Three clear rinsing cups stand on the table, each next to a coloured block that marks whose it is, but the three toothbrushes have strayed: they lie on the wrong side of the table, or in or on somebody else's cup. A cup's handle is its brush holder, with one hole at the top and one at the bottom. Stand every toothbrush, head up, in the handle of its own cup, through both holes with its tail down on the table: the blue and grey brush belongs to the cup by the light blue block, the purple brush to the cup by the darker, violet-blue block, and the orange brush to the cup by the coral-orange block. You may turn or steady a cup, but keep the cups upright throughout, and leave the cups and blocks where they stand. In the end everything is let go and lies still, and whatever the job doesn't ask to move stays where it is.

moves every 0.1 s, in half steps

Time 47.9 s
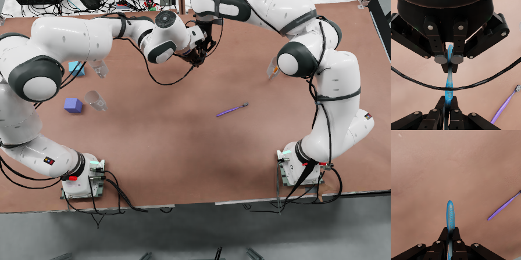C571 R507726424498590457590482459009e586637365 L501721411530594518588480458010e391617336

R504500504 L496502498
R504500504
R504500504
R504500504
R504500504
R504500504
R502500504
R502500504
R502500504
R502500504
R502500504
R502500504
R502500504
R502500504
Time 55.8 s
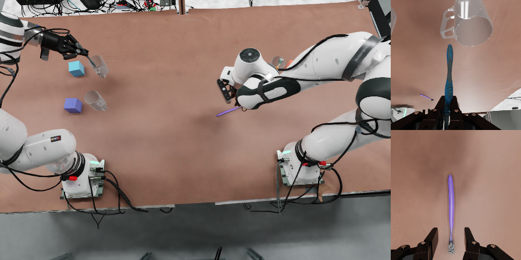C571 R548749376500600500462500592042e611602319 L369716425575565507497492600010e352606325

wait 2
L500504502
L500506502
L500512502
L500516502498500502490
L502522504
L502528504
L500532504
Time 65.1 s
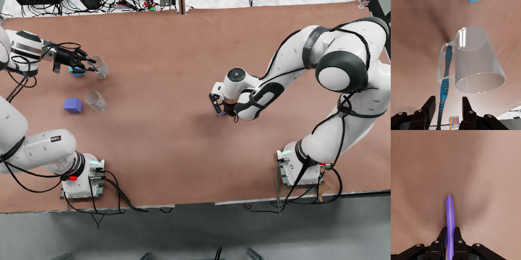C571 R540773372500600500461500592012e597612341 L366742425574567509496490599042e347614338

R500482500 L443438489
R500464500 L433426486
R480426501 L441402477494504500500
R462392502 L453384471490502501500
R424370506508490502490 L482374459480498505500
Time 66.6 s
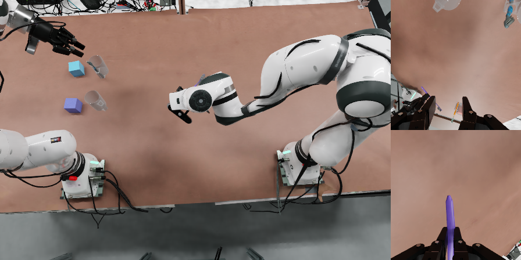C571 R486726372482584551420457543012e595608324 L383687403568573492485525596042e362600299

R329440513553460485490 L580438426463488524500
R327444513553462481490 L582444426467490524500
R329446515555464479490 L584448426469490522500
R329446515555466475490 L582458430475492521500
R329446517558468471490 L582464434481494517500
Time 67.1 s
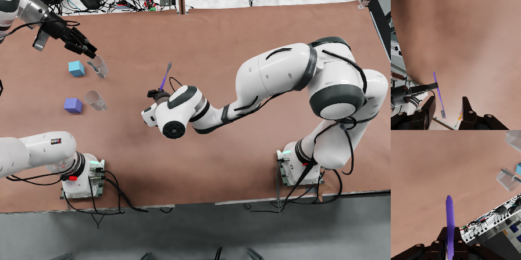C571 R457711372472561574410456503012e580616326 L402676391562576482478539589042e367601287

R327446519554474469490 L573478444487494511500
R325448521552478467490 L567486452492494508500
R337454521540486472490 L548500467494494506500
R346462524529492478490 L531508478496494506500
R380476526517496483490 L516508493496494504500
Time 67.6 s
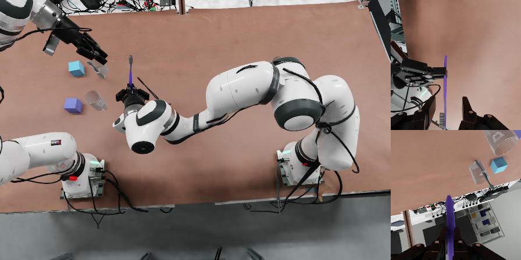C571 R430700371468543584407468481012e563631324 L413674383560577480477541588042e369602279

R410486527509500486490 L506506500496494504500
R447498525505502488490 L502502504496494504500
R473502523503504490490 L500498506498494504500
R489506519503504490490 L500498508498494504500
R497508518503502490490 L500496508498494504500
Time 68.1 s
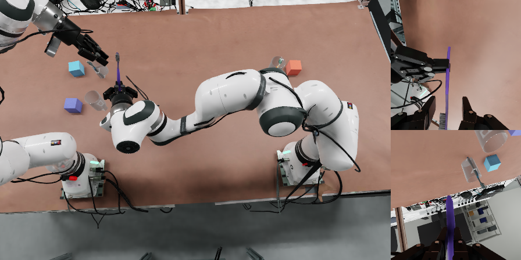C571 R419697372468541585407470479012e556641323 L414675383560577480476542588042e369602279

R499508516503502490490 L500496506498496504500
R501510516503502490490 L500496504
R499510514503502490490 L500496504
R499510510500502494490 L498496504
R500508504 L498496504
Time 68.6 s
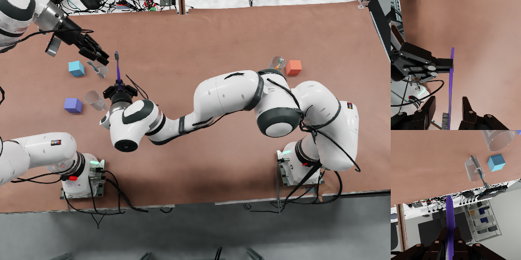C571 R419698374470540586406474479012e555643323 L414675383560578480474542587042e370602279

R500504500 L496498504
L496500502
R502498496 L496502502
R504498498 L496502500
R504500498 L496502500
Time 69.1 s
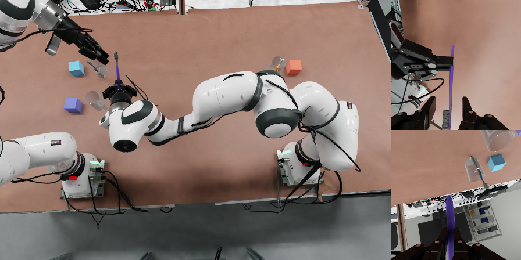C571 R418698374470540586406475479012e554644323 L414674383560578480474542587042e370602279

R504502500 L496502500
R504502500 L496502500
R504502500 L496502500
R504502500
R504500498
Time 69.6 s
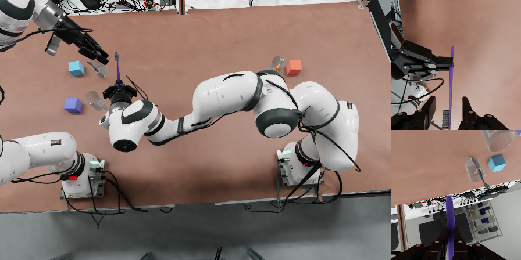C571 R419698374470541586405475480012e554644323 L414674383560578480474542587042e370602279

hold
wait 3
L506510496
L512518493
L525538487502500500500
L535556484
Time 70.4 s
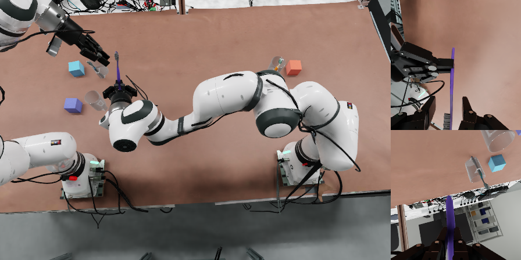C571 R419698374471541586405474480012e554643323 L415676382558579479475542587042e370602279

L541564484
L543562484
L541548488504498494500
L536536492504498494500
L528522496506498492500
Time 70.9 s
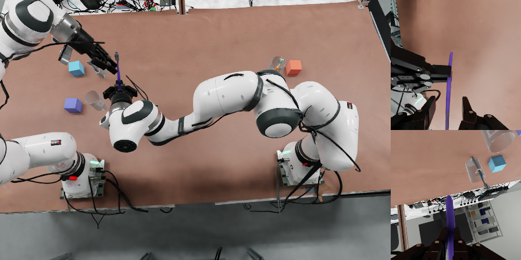C571 R419698374471541586405475480012e554643323 L420685380556580478474542587042e371602279

L522512499506498492500
L518508501506498492500
L516506501504498492500
L518506501504498492500
L518506501504498492500
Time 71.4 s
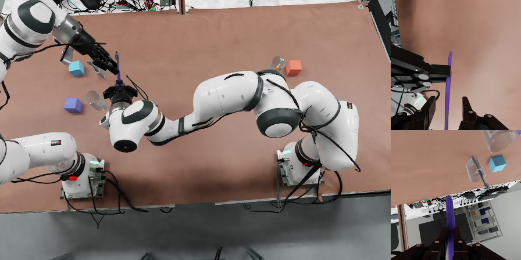C571 R419698374471541586405475480012e554643323 L421686380556580479474542587042e371602279

L514506499504498494500
L508504496502498496500
hold
L498496498
L496494500
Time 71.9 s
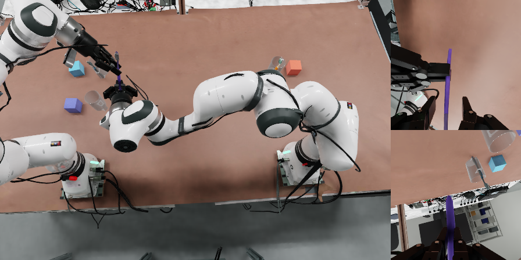C571 R419698374471541586405475480012e554643323 L422687380558579480474542587042e371602278

L498494498
L500496498
L500496496
hold
hold
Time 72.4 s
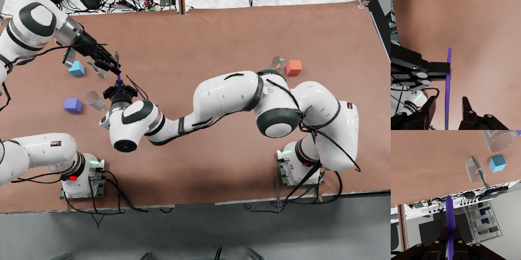C571 R419698374471541586405475480012e554643323 L422686380558579481474541588042e371603278

hold
hold
hold
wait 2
L500500500500500500460
L500500500500500500460
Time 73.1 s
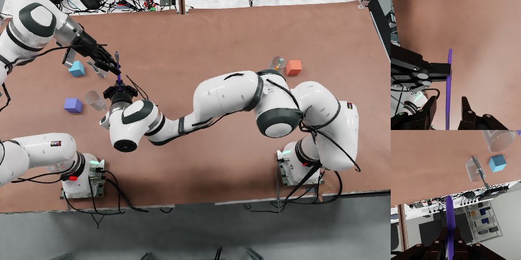C571 R419698374471541586405475480012e554643323 L422686380558579481474541588032e371603277

L500500500500500500460
L500500500500500500477
L500500502500500500493
L500500502500500500494
L500500502500500500494
L500500502500500500494
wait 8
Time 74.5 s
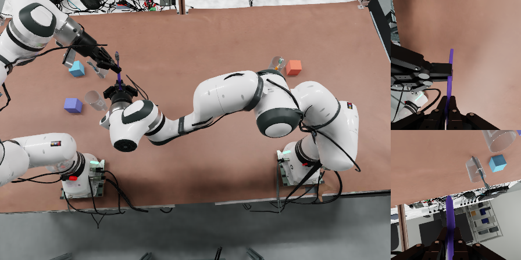C571 R419698374471541586405475480012e554643323 L422686379559579480474541588006e371603277

R498500500500500500530
R498500500500498500530
R498500500500498500530
R500500500500500500520
R504498504500502498508
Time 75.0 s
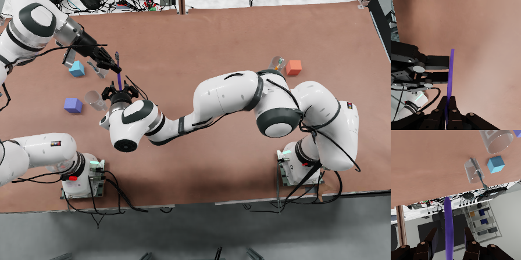C571 R419698374470541586406474479042e554643323 L422686379559579480474541588006e371603277

R504498504
R504498504
R504498504
R504498502
hold
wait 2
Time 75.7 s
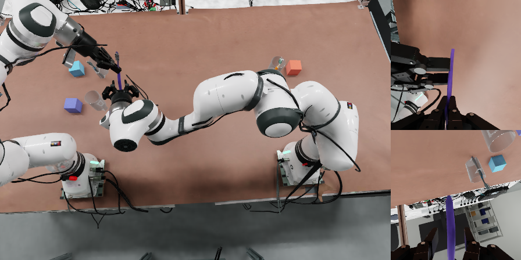C571 R419698374470541586405474480042e554643323 L422686379559579480474541588006e371603277

hold
hold
R503494490
R505490480
R512478459 L486492503
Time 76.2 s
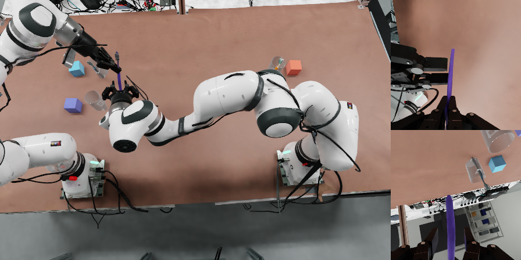C571 R419697373471542586405474480042e555642323 L422686380559579481474541588006e371603277

R521468441 L472482504
R526454435 L436488503508506496494
R527444437 L404494497514514493494
R524450455 L371520485527524489494
R522460471 L353544474535532486494
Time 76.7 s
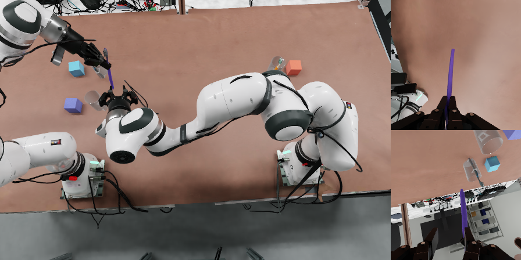C571 R422688362471542586405474481042e557638319 L409686383562577485481533593006e370602278

R517480489 L354574462543536486494
R512494497 L360590452545538484494
R510504501 L378604453545536488494
R508506500 L392612456545532490494
R508506502 L420610464532524496494
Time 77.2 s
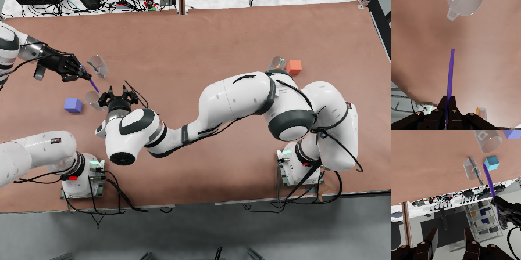C571 R423686361471542586405474480042e558636319 L385701380568573494503505600006e367602278

R506504502 L442606469518518497494
R506502502 L465590476508512500494
R504498504 L479576483500510502494
R504496504 L489552487498508502494
R502496502 L495534490498508502494
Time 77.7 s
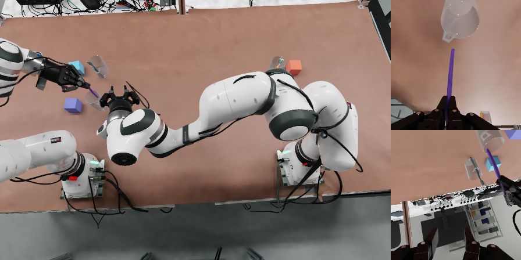C571 R424687361471542586405476480042e559635319 L379714377568573496507499600006e365601282

L497522490498506502494
L497514490
R496502498 L497512490
R496502500 L499512490
R496502500 L499512490
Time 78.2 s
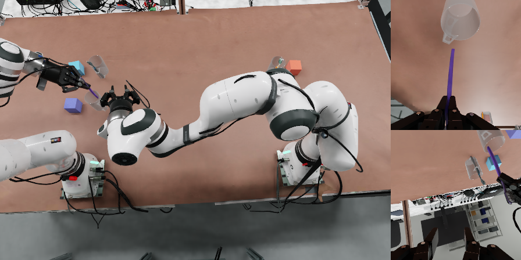C571 R424686361471542586405476480042e559635318 L379714377568573496508498600006e364601283

R496502500 L499512490
R496502498 L498510494
R496502498 L500506496
hold
hold
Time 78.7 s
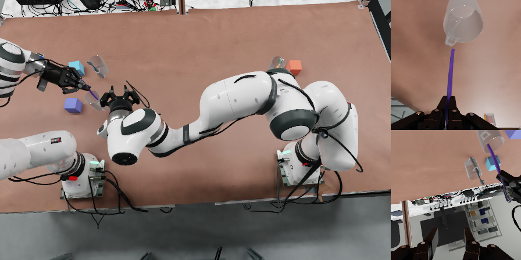C571 R424687361471542586405476480042e559635319 L379716376567574494509500600006e364601284

hold
hold
hold
L500500498
L500502496
L500508496
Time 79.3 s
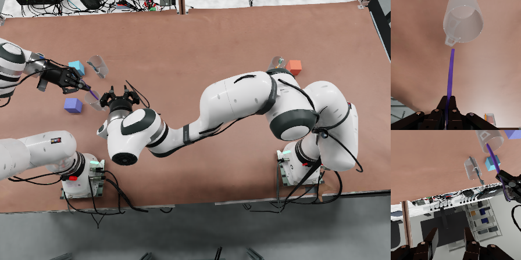C571 R424687361471542586405475480042e559635318 L379716376567574494510500600006e364601284

L500512494498500502494
L500518496
L500522498
L500526500
L502528500
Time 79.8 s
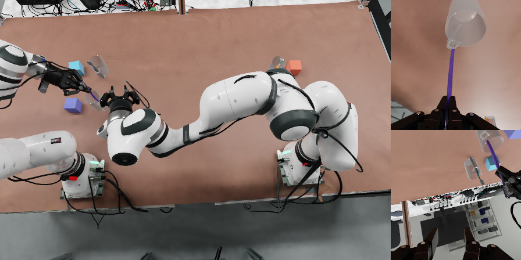C571 R424687361471542586405475480042e559635318 L378719375566575494509500600006e363601285

L502528502
L504528502
L504524504
L506522504
L506516506
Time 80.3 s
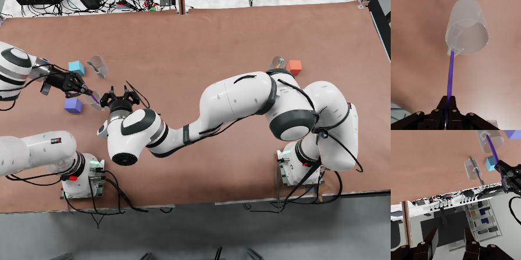C571 R424687361471542586405475480042e559635318 L378724375566575492510501599006e362600289

L508512506
L506510508
L506510508
L506510508
L506510508
L506510508
L504510506
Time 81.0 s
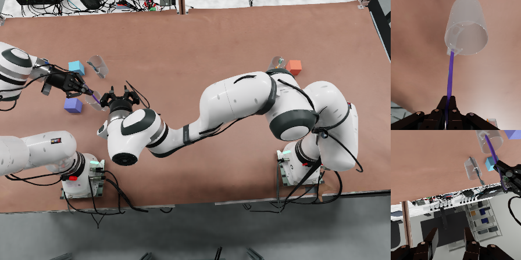C571 R424687361471542586405475480042e559635318 L378724375566574493510501599006e362600289

L502510506
L502510504
L500510504
L500510504
L500510504
L500510504
L500510504
L500510504
L500510504
L500510504
L500510504
L504514504
L510518507
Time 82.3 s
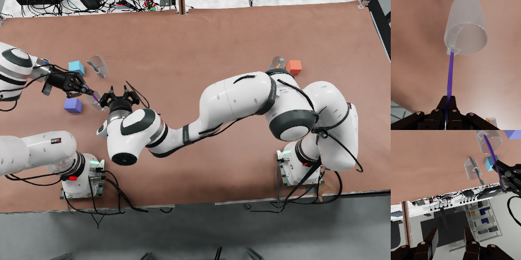C571 R423687361471542586405475480042e559635318 L379724375567574493510501600006e362600290

L510532507502500504494
L512540505
L514544503
L512548503502498498494
L510546503
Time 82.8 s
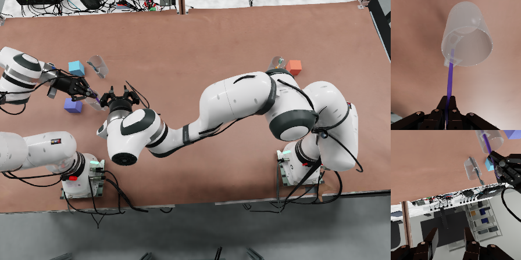C571 R423687361471542586405475480042e559635318 L379733375565576494510500600006e361600296

L510542503
L510532505
L510522507
L510516509
L509512511
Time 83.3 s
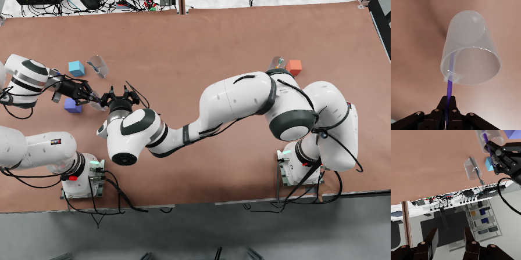C571 R423687361471542586405475480042e559635318 L379742375564576494510500600006e359601304

L511508511
L511506511
L511498513
L511492513
L511492513
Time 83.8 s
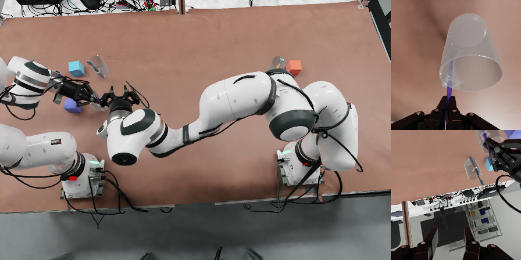C571 R423687361471542586405475480042e559635318 L379745374565576494509500600006e359601307

L511492513
L511492513
L511492513
L509492511
L506492508
L504492506
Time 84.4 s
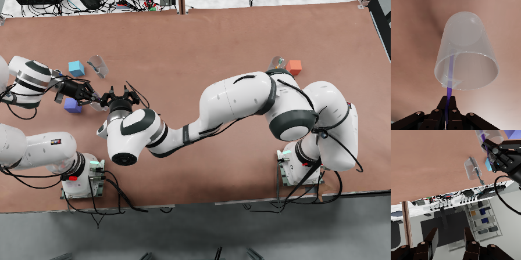C571 R423687361471542586405475480042e559635318 L380745376565576494509499600006e359601308

L502492504
L502494500
L502494498
L502496498
L502496498
L500496498
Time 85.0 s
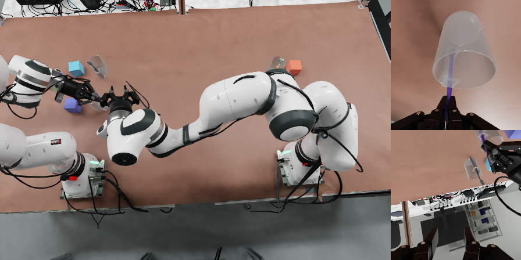C571 R423687361471542586405475480042e559635318 L380744376565575494509499600006e359601308

hold
hold
hold
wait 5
L498498500500500502536
L498498500500500502536
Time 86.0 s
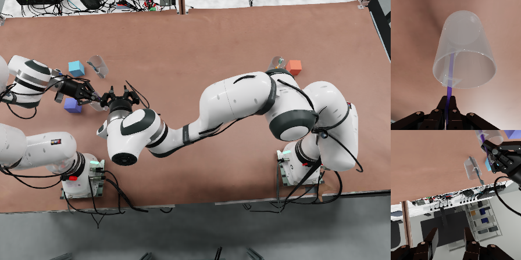C571 R423687361471542586405475480042e559635318 L380744376566575494509499600013e359601308

L498498500500500502536
L498498498500500502522
L500498498500500502510
hold
hold
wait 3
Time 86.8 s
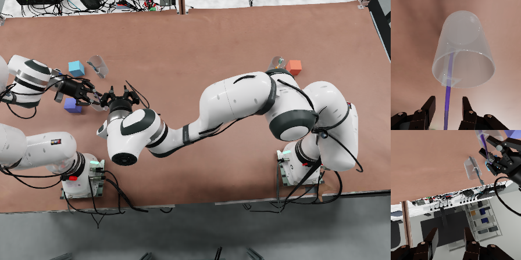C571 R423687361471542586405475480042e559635318 L380744376566575495509499600042e359601308

hold
L500502496
L498502494
L498504494
L488492495
L478480497
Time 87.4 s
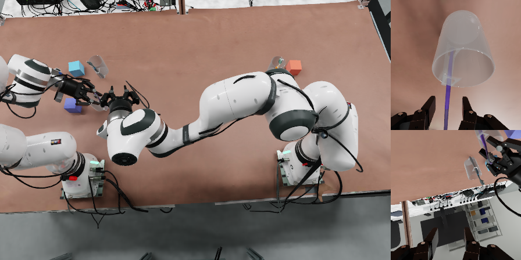C571 R423687361471542586405475480042e559635318 L380743376565576494510499600042e359601306

L462460500
L448440503
L438410507
L431386510
L437364513
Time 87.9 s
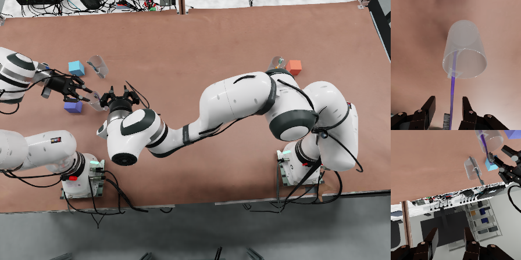C571 R423687361471542586405475480042e559635318 L371731376564576494510500600042e360600297

L445352511
L464362508
L478376507
L494410504
L502436502
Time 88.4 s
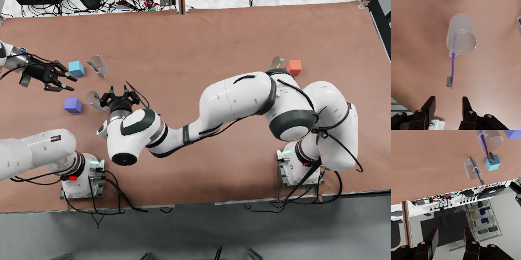C571 R423687361471542586405475480042e559635318 L366710377564577495509499600042e364601283

L502464502
L500482504
L496492506
L496494506
L496494506
L496494506
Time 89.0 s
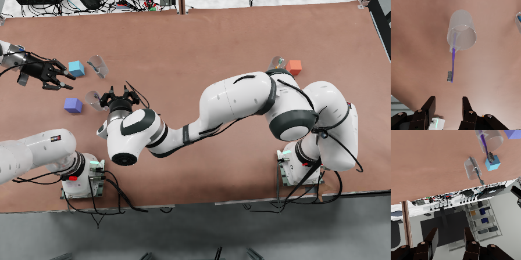C571 R423687361471542586405475480042e559635318 L367706376564576495509499600042e365602281

L496496506
L494498506
L494500506
L494504504
L496506504
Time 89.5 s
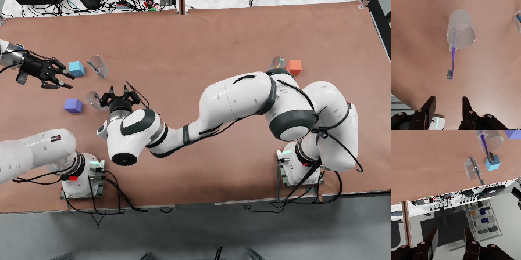C571 R423687361471542586405475480042e559635318 L366705377565576495509499600042e365601281

L498506504
L498504502
hold
hold
hold
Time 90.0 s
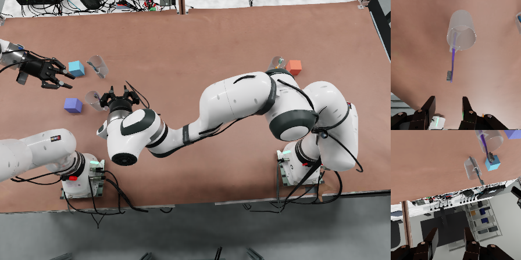C571 R423687361471542586405475480042e559635318 L366706377565576494509500600042e364601283

hold
hold
hold
hold
hold
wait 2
